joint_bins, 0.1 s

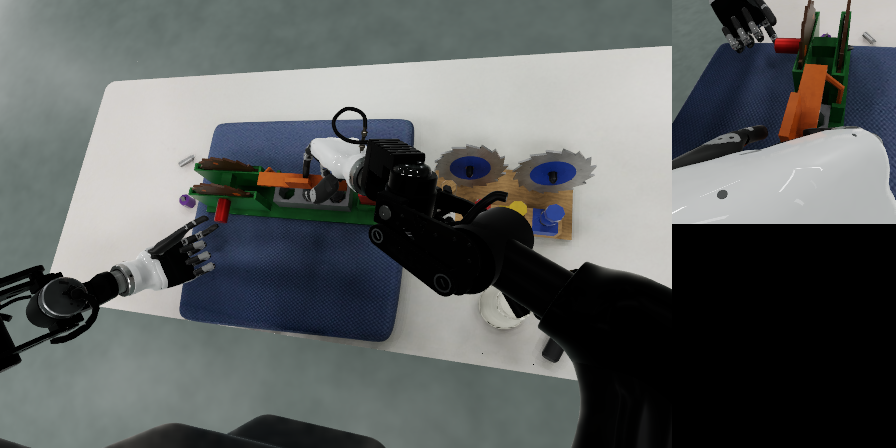R joints 68 -10 11 71 -55 9 -21, 425 66 163, -29 77 -57, 96 25 -14, 28, tips -36 122 221, -30 166 205, -40 120 159, -60 125 150, -80 130 142. L joints -37 69 -10 -112 -46 23 1, 357 248 120, 86 -49 -11, 0 21 -98, 48, tips 36 112 225, 30 177 207, 41 123 159, 61 128 151, 82 135 145. Camera 228 -136 745, 22 23 -95, 14 -97 -20

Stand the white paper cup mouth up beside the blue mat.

130 122 130 134 132 132 125 92 128 128 128 128 128 128 128 128 128 128 128 128 128 128 128 128 128 128 128 128 128 128 148 128 128 128 128 128 128 128 128 128 128 128 128 128 128 128
